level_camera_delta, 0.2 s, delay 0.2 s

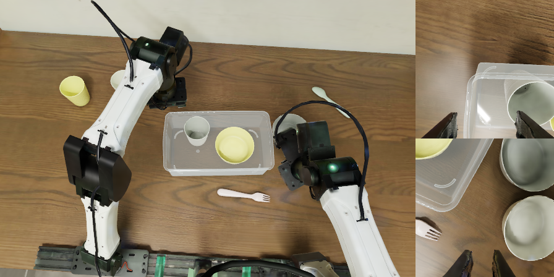R 235 744 223, 3 94 33, 86 -19 47, 17. L -92 732 394, 1 99 11, 100 -2 9, 46. Camera 907, 2 93 37, 100 -2 0

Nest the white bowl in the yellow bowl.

R544545509488512493529 L416501559515517505501
